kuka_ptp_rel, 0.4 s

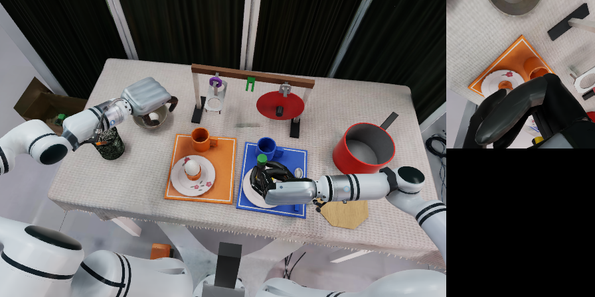R joints 20 -94 62 -75 150 79 -24, 303 -48 211, 68 50 -54, -61 79 -4, 20, tips -20 102 111, -40 120 134, -37 79 86, -44 88 62, -63 86 55. L joints -18 -62 -46 -104 102 15 13, 420 227 189, 2 -27 -96, 78 -59 19, 40, tips 6 91 118, 25 125 143, 24 83 82, 40 84 70, 57 81 61. Camera 5 1 834, 47 7 -88, 15 -99 0

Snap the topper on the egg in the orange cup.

R: PTP_REL {A1 3.57, A2 -6.18, A3 -0.82, A4 -4.59, A5 -3.17, A6 -11.72, A7 3.54}
R: GRIP(0.0)
L: PTP_REL {A1 -8.99, A2 10.42, A3 8.79, A4 -1.64, A5 10.74, A6 6.63, A7 -13.57}
L: GRIP(39.8)
